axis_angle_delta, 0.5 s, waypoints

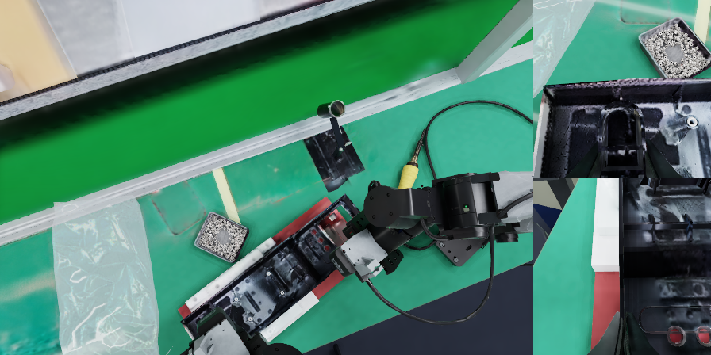R 130 -28 93, 3 72 -69, 100 -5 -1, 3. L 184 194 119, 69 -5 -72, -6 -100 1, 24. Camera 206 82 760, 19 -16 -97, -65 -76 0

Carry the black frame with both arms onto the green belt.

right position: 3.6 -0.3 0.3; rotation: -0.20 -0.04 -0.98 2.2; gripper: 0.0
left position: 4.3 -0.6 0.2; rotation: -0.33 -0.13 -0.94 2.7; gripper: 0.0
